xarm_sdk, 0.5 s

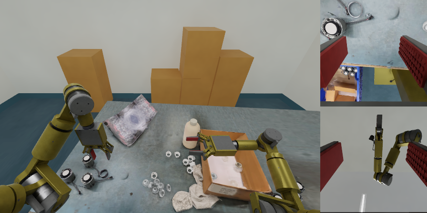R 478 -138 290, 0 100 -1, -100 0 -1, 70. L 448 271 241, 0 -1 -100, 1 -100 1, 60. Base. Head 0 36. Camera 57 1 815, 81 -1 -58, 0 -100 1
right.set_servo_cartesian([477.9, -138.0, 289.7, -120.6, 89.4, -30.4])
right.set_gripper_position(716)
left.set_servo_cartesian([448.2, 271.4, 241.4, 179.6, 0.0, 0.6])
left.set_gripper_position(616)
base.move(0.0, 0.0, 0.0)
head.move(0.0, 35.5)

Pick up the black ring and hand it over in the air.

right.set_servo_cartesian([478.0, -138.1, 289.6, -122.9, 89.3, -32.6])
right.set_gripper_position(733)
left.set_servo_cartesian([448.4, 271.4, 241.6, 179.6, -0.1, 0.5])
left.set_gripper_position(628)
base.move(25.4, 2.2, 0.3)
